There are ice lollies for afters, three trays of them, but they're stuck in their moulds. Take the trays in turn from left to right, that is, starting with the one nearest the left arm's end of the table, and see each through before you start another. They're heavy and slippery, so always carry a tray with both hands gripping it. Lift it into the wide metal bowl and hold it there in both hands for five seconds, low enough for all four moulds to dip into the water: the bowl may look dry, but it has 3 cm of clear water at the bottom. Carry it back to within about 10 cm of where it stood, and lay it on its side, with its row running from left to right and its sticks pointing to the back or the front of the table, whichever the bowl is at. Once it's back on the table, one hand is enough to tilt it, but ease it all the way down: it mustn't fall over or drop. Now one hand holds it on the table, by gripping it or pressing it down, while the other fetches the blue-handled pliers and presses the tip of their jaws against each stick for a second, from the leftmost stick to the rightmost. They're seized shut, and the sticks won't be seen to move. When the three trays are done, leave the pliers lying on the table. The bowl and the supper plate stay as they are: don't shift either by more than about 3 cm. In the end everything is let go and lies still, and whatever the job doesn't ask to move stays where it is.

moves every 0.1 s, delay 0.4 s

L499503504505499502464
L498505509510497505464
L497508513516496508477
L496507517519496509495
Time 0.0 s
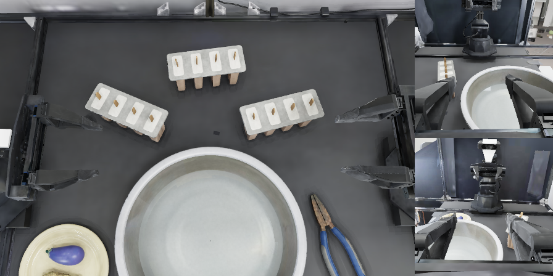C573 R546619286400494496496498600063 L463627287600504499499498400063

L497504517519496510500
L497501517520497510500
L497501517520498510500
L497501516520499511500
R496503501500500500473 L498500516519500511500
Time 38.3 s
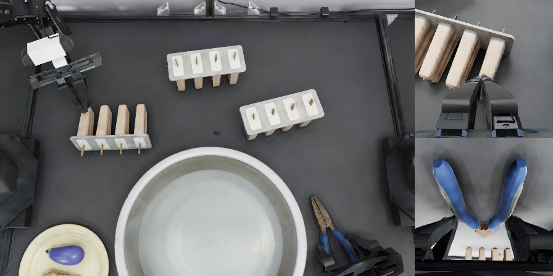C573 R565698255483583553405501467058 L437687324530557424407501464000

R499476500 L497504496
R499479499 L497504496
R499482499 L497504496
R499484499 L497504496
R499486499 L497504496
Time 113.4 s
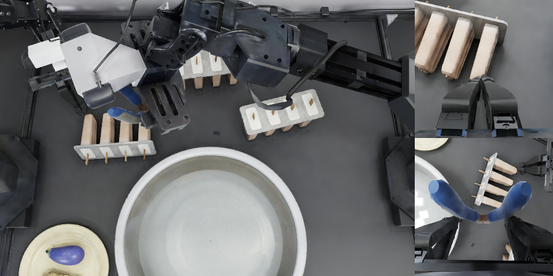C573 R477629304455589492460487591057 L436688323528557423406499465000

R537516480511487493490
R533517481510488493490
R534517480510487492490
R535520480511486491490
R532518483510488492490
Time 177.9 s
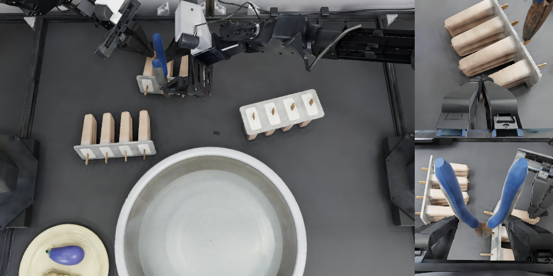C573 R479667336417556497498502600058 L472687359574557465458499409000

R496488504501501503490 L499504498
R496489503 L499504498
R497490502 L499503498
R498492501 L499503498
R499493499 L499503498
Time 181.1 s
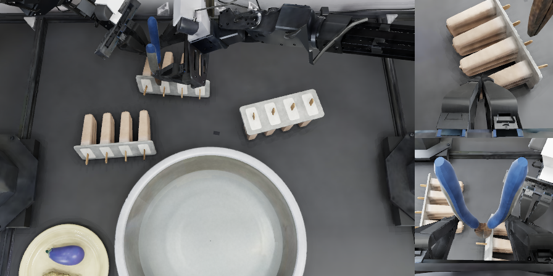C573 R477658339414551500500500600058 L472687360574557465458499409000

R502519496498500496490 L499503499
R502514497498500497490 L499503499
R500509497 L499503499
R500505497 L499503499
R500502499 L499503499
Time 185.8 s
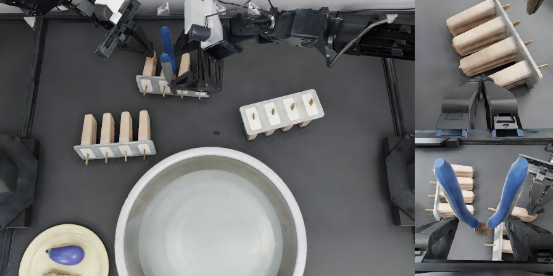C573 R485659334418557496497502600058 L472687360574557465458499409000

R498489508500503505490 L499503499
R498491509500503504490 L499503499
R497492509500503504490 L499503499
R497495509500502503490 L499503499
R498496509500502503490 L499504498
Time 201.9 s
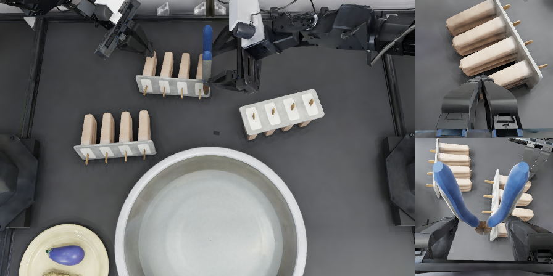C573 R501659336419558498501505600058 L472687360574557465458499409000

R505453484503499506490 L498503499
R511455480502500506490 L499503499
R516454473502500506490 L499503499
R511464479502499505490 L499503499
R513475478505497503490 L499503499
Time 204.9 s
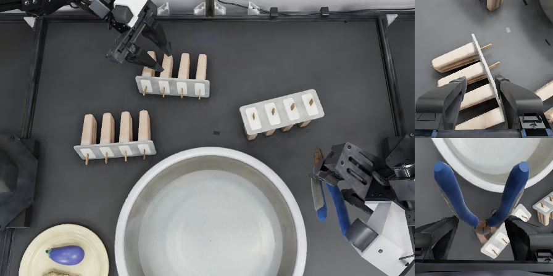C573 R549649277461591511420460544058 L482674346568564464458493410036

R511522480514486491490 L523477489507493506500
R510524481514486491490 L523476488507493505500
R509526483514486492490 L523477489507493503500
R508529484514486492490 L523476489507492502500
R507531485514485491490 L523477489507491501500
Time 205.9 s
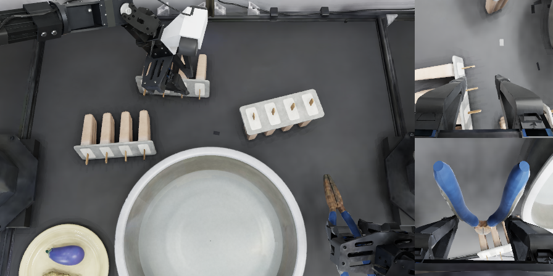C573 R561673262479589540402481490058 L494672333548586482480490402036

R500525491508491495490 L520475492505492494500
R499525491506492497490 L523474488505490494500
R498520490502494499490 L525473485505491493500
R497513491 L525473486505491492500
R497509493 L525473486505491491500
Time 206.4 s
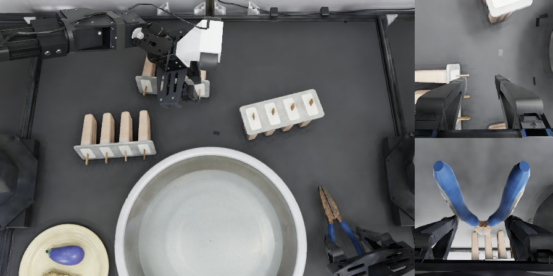C573 R565687259482583553404497472058 L499670328546588493493496400036

R497507494 L526472486505491490500
R498506494 L526471485504491489500
R498503495 L527471484503492488500
R498501495 L526472485502493488500
R499499496 L522474488502495489500
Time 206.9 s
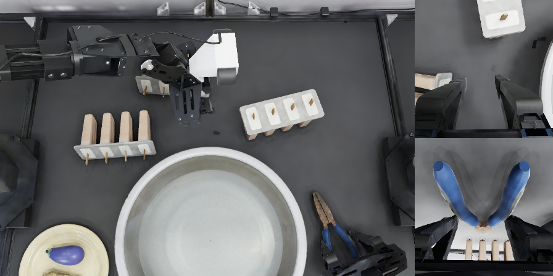C573 R565695257482581555406501467058 L505668322549587505509500400036

R498499496 L520478492501496491500
R498498496 L519483495501497492500
R499498496 L519485495501497493500
R499498496 L518488495500498494500
R499498496 L516487495500499494500
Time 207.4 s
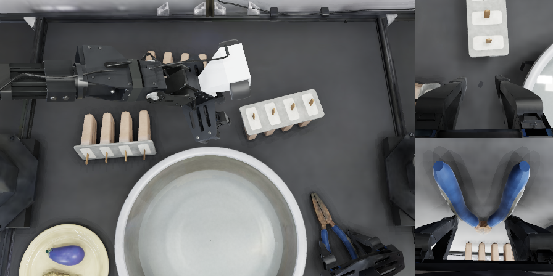C573 R565697257481581555406501466058 L512665316555583512520501402036

R498498497500500500514 L515489498500499495500
R498499498500500500505 L514490499500499495500
R499499498499501500505 L514491499500500495500
L513489498500500495500
L511486498500500495500
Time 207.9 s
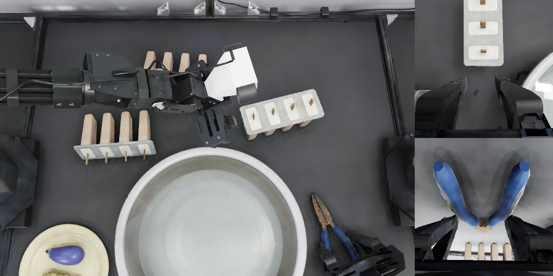C573 R565696257481581555406501466058 L515665315557581515524501403036

L510485498500500496500
L510485498500500496500
L510485498500500496500
L509485498500500495500
L506489497500500496500
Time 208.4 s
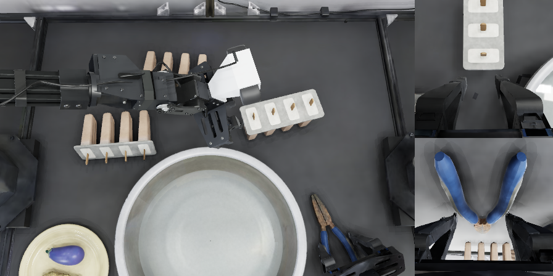C573 R565696256481581555406500466062 L516667315557581515524501403036

L504491498
L503492499
L501494500
L501494500
L500496500
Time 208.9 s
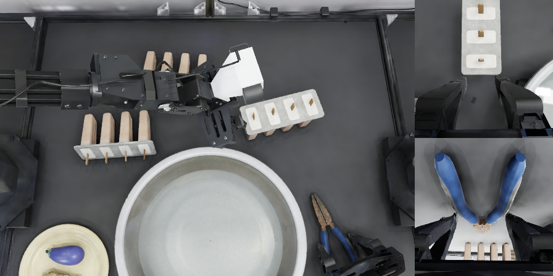C573 R565696256481582554406500466062 L518665315559579515524500403036

L500498500
hold
hold
hold
hold
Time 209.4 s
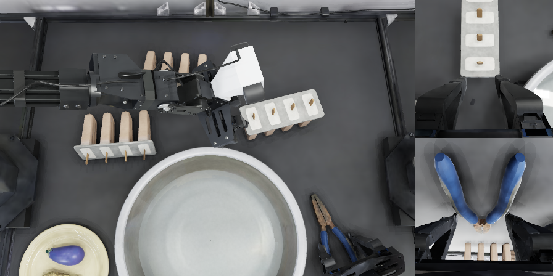C573 R565696256481582554406500466062 L519664314560578515524500403036

hold
R501491497
R503481493
R502465502495500499500
R501455511491500497500
R498464525488501496500
R497478538487503495500
R496488542487503495500
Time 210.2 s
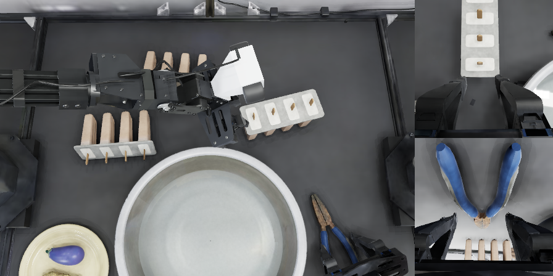C573 R565692255481582554406501467062 L519664314560578515524500403036

R499495529492502497500
R499496528491502497500
R499495530489500495500
R498495529490503496500
R498496531489504495465
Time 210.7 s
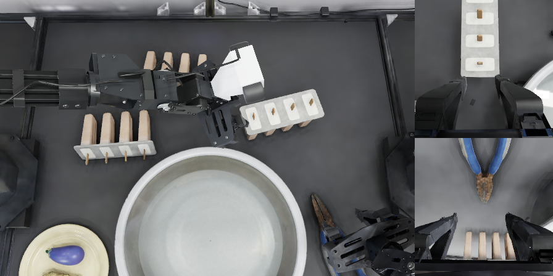C573 R562678267486592538405499467062 L519664314560578515524500403036

R498495531487502494465
R496494537485503494477
R495492538484504494495
R492490536484504495500
R492489536483505494500
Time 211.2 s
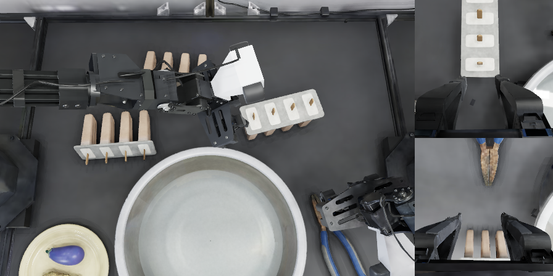C573 R560674279490597523406498467041 L519664314560578515524500403036

R494493525488504495500
R494493525487503495500
R492492527486501495500
R492491533485503494500
R493491535485504494500
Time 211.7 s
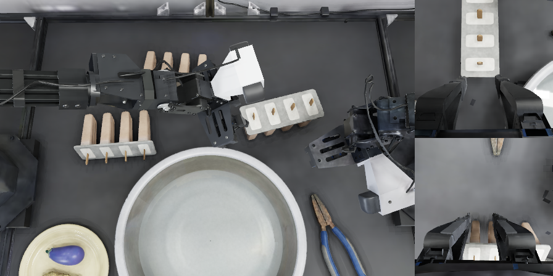C573 R558670297498600501405498470028 L519664314560578515524500403036

R492490535484503494500
R491489536484503494500
R494494525489502496500
R494495522491501497500
R493494520491500497500
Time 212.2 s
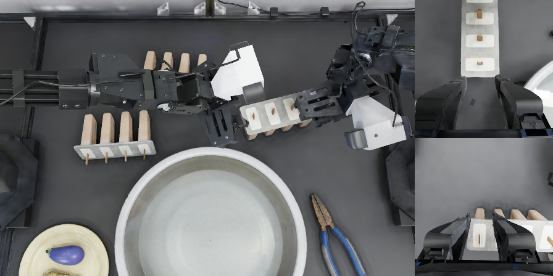C573 R556665311504598482404499471028 L519664314560578515524500403036

R494494522491501497500
R496495520492502497500
R495496515494501498500
R496497511495501498500
R496498507496500499500
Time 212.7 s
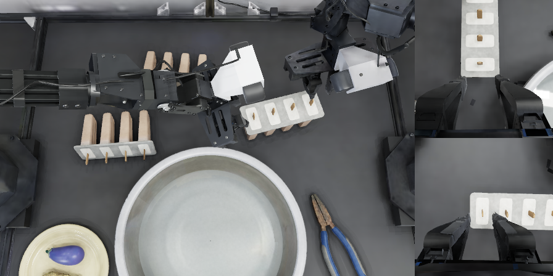C573 R553662323509594467404500473028 L519664314560578515524500403036

R498503504497500499500
R498507502497500499500
R499509500497500499500
R499510500
R499509500
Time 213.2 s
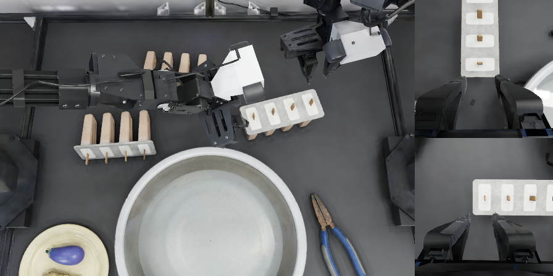C573 R552660329511591461403500474028 L519663314560578515524500403036

R499507500
R500506498
R501505498
R501504498
R501504498497501498500
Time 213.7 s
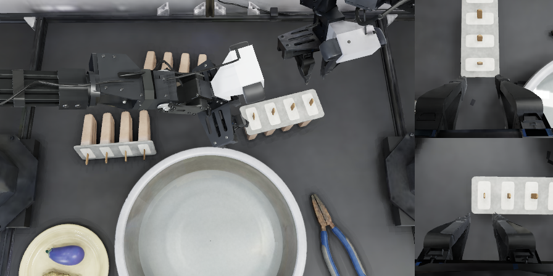C573 R552663330511591460404500474028 L519663314560578515524500403036

R501504498497501498500
R501502498
hold
hold
hold
R501507495 L504507501
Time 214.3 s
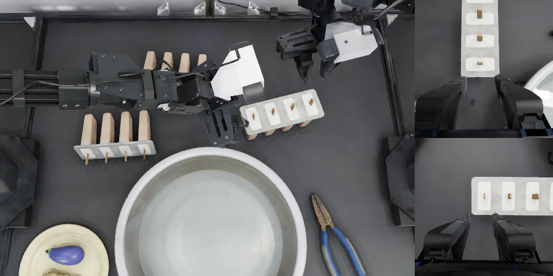C573 R552664330512590458403501474028 L519663314560578515524500403036

R502513490 L509512503
R502518487 L512517504
R502517488 L513518505
R501515489 L512516505
R500510491 L509513505
R500508492 L508510505
R500508493 L507510504
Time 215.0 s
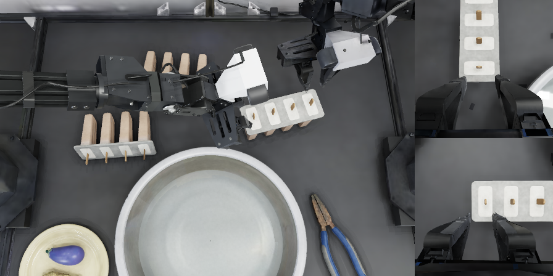C573 R553668327512589457403501475028 L521667315561578515524500403036

R500508493 L507510505
R499506494 L505507504
R500506494 L505507505
R500507494 L505507505
R500505495 L504507505
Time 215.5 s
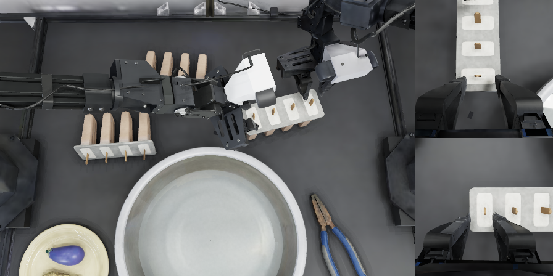C573 R553673325512590457403501475028 L525671315561578515524500403036

R499503496 L502505504
R499502497 L502503504
R500502497 L501503504
R499501497 L501503504
R499501497 L501503504
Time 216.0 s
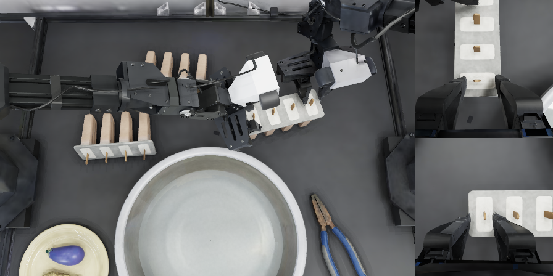C573 R554675324511590457403501476028 L526673316561578515524500403036

R499501498 L501502504
R500501499 L501501503
L500501502
hold
hold
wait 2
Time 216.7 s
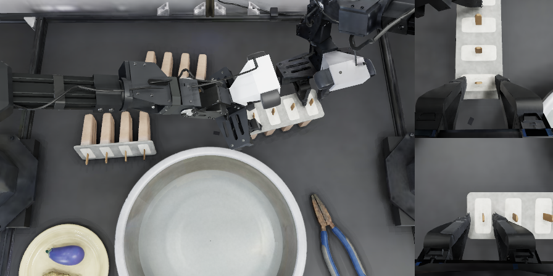C573 R553675323512590457403501475028 L527673316560578515524500403036

R500500500500500500472 L500500500500501501464
R500500500500500500472 L500500500500501501464
R500500500500500500485 L500499500500500500478
L499501499500500500492
L499501500500500500492
L500500500500500500492
R500497500 L500497499
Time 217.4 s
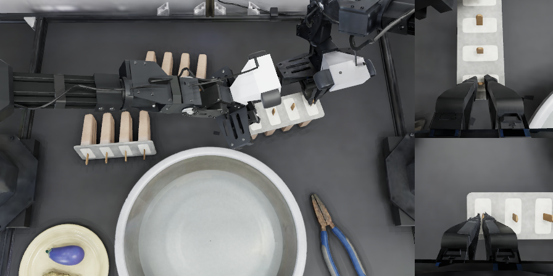C573 R553675323512590457403501475002 L527673317560578515524500403008

R500494500 L500494500
R500487500 L500487500
R500480500 L500480500
R499482501 L499483501
R499486502 L499487501
R499491502 L498490502
R498491502 L498491502
R498492502 L498491502
R498492502 L498491502
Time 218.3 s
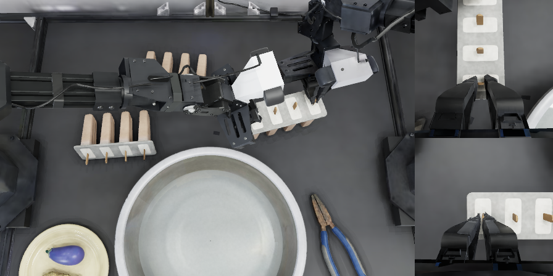C573 R554673322513589456403502475002 L527671316560579514524500403009

R499494502 L499493502
R499496502 L499495502
R500498502 L500498501
hold
hold
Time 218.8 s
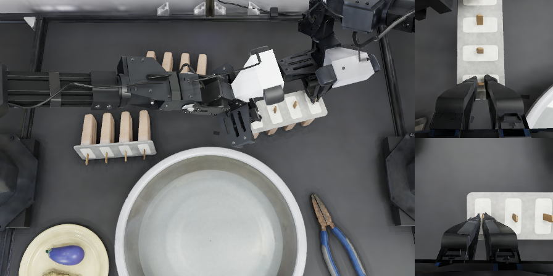C573 R554671322513589456403501475002 L527669316560579514524500403009

hold
R500492501 L500491500
R500484501 L500484500
R500467500 L501467500
R500455499 L500455500
R496445492 L496444493
R492440485500501500498 L492440487499501500492
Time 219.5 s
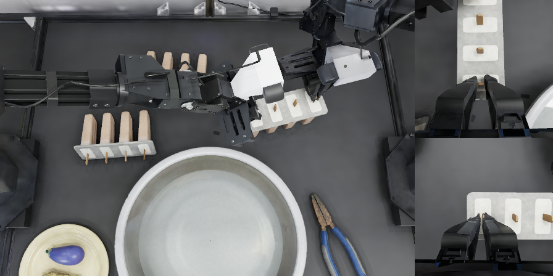C573 R553669323512589457403501475002 L527667316560579515523500403008

R488452475500502500498 L487453477499502500492
R484467469499503500498 L485467471499503500492
R483477466 L483478468499503500492
R487487476499501500498 L487487477
R485494473499502500498 L485494475500503500492
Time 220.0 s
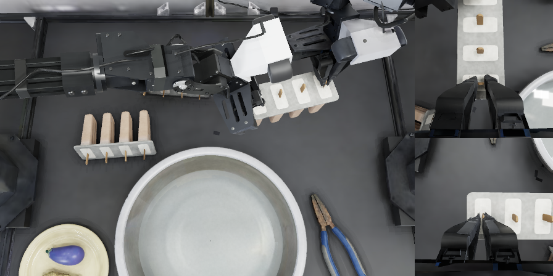C573 R552648320511590458403501476002 L525647314560579514523500403008

R482498468499504500498 L482499472500504500492
R479499461499505500498 L479499466500506500492
R485501471499503499498 L485500474500504500492
R485502470499503500498 L485502474500504501492
R483502467499504500498 L483503471500505501492
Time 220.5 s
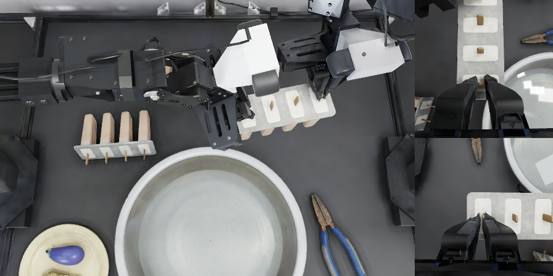C573 R546639309509590457402500480002 L519638304561578511519500402008

R480502460499505499498 L480503466500506500492
R485502469499503499498 L485504474500504500492
R484505470499503499498 L485505474500504500492
R482508467498504499498 L482509471500505501492
R479509460498505499498 L479511467500505501492
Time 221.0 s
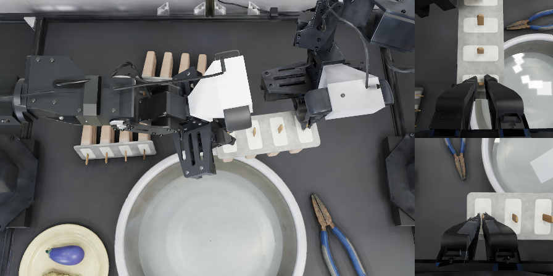C573 R538639296505590457401500487002 L511637293562579507512500401008

R484508468498503499498 L485510473500504501492
R484512470498503499498 L485514474500504501492
R483518468498503498498 L483519472500505502492
R480521461498504498498 L481522467500505502492
R486517469499502498498 L486519474500504501492
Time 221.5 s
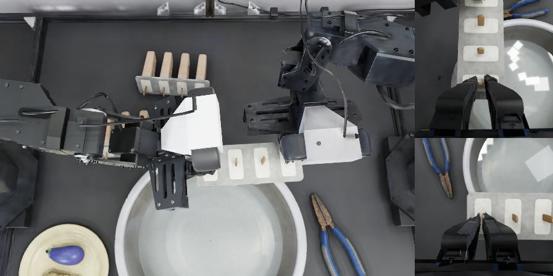C573 R531639283502590456400499494002 L504637282563578503506500400008

R487522473499502499498 L488525477500503501492
R487530475 L487532477500503501492
R486536471498502499498 L486539474500503502492
R490528476 L490530480501503502492
R493530481 L493533485501502502492
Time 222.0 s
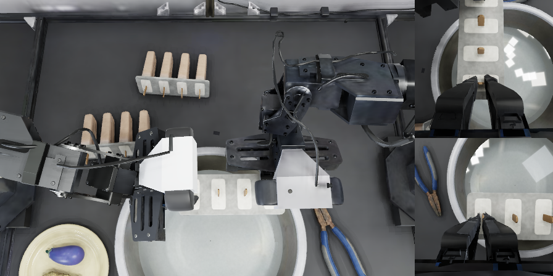C573 R525644272500590456400499498002 L497642272563578500501499400008

R495534486 L495537488
R496537487 L496539488
R498532488 L496536490501502502492
R499528490 L498531492501502502492
R500524492 L499528493
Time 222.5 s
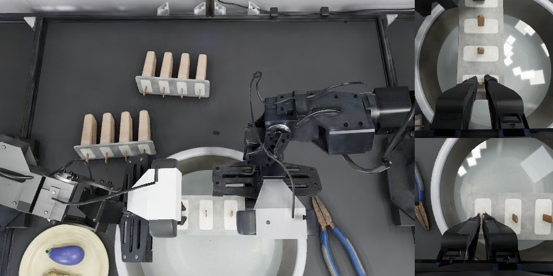C573 R520654265499590456400499500002 L493652266563578499500499400008

R500522493 L499525494
R500519493 L499522495
R500517494 L499521496
R501514494 L499517495
R501514494 L499517495
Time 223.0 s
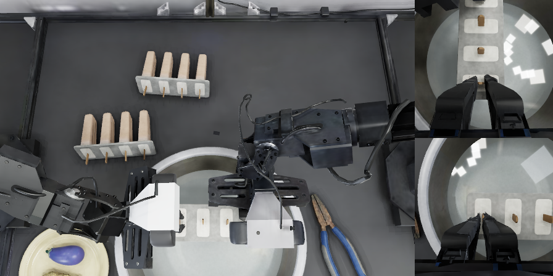C573 R519664263499590456400499500002 L492662264563578499500499400008

R500515494 L499518496
R500515494 L499519496501502501492
R501513494 L499516496
R501510494 L499513496501502502492
R500508494 L499511496501502502492
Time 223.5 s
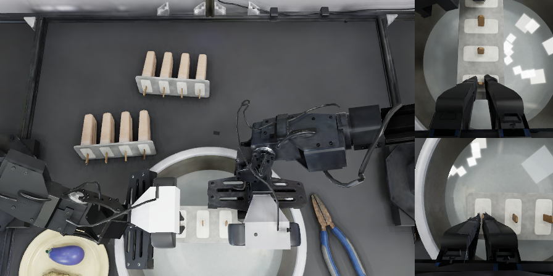C573 R519668263499590456400499500002 L491665264563578499500499400008

R501508494 L500511496
R501508494 L500511496
R501506495 L500510496
R501504497 L500507497
L499505498
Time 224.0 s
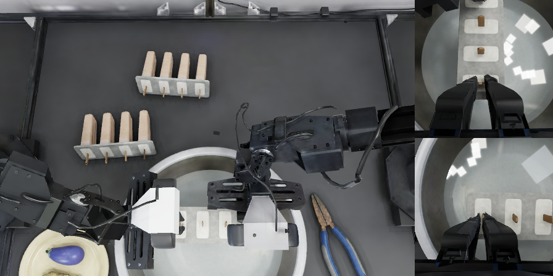C573 R519669262500589455400499500002 L491667263563578499500499400008

L499504499
L499503499
L499503500
L499502500
L499502500
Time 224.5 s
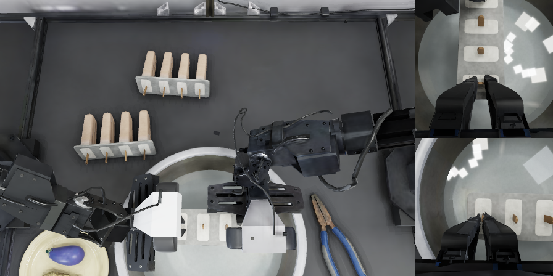C573 R519671261500589455400501500002 L492669263562578499498500400008

L499502500
L499502500
L498502500
hold
hold
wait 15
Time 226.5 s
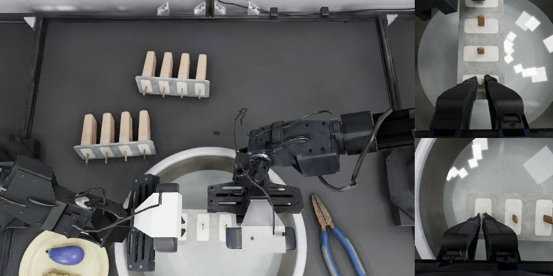C573 R519672261500589455400501501002 L491669263562578499498500400008

hold
hold
hold
hold
hold
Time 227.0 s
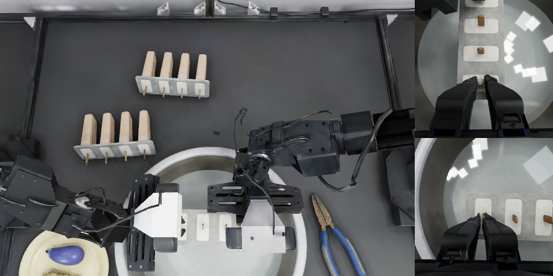C573 R519672261500589455400501501002 L491669263562578499498500400008

hold
hold
hold
hold
hold
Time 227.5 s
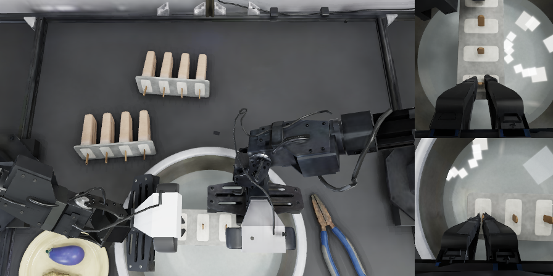C573 R519672261500589455400501501002 L491669263562578499498500400008

hold
hold
hold
hold
hold
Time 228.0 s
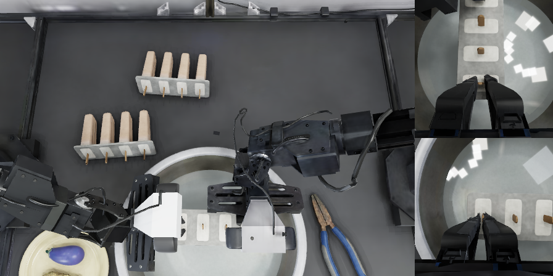C573 R519672261500589455400501501002 L491669263562578499498500400008

hold
hold
hold
hold
hold
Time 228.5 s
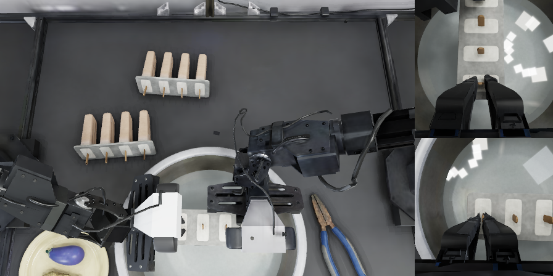C573 R519672261500589455400501501002 L491669263562578499498500400008

hold
hold
hold
R500491500 L500492500
R500484500 L500484501
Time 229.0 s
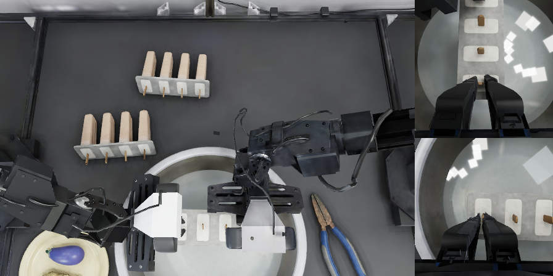C573 R519672261500589455400500501002 L491669263562578499498500400008

R503467503 L503467503
R505454506 L505453506
R510445516 L510444516
R513442525 L513441526
R516454531 L516452532
R516466534 L517463534
